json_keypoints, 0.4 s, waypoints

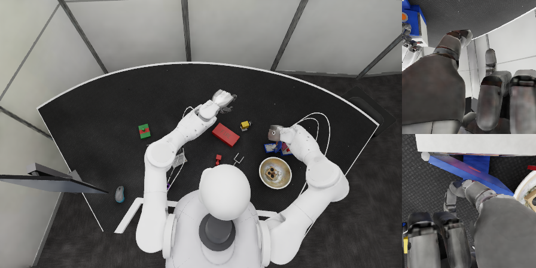R 541 -374 119, 34 -43 -84, -51 -83 22, 0, tips -43 -94 188, -44 -98 189, -28 -79 95, -8 -80 88, 11 -86 81. L 667 -85 272, 36 -41 -84, 84 -25 48, 30, tips -50 79 191, -48 119 191, -26 85 90, -5 87 85, 13 92 75. Camera 33 53 1293, 40 2 -92, 6 -100 0
{"right": {"points": [500.2, -322.4, 219.6, 545.6, -365.7, 116.8, 535.4, -382.3, 121.2], "thumb": [-43.2, -93.7, 187.9], "index": [-43.5, -97.7, 188.7], "middle": [-28.1, -78.7, 94.7], "ring": [-7.6, -80.5, 88.4], "little": [11.3, -86.4, 80.9]}, "left": {"points": [623.6, -35.8, 372.8, 687.6, -91.3, 284.1, 645.6, -78.8, 260.1], "thumb": [-49.5, 79.5, 190.5], "index": [-48.4, 118.9, 191.4], "middle": [-26.4, 84.6, 90.4], "ring": [-5.0, 87.2, 84.6], "little": [12.7, 92.1, 75.1]}}

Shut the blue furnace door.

{"right": {"points": [483.9, -344.2, 218.0, 535.0, -379.5, 114.8, 527.6, -397.6, 119.2], "middle": [-28.1, -78.9, 94.6]}, "left": {"points": [623.4, -36.1, 372.9, 688.1, -91.8, 284.7, 644.8, -78.9, 259.9], "thumb": [-49.5, 80.1, 190.3], "index": [-47.9, 117.5, 191.0], "little": [12.7, 92.2, 75.0]}}
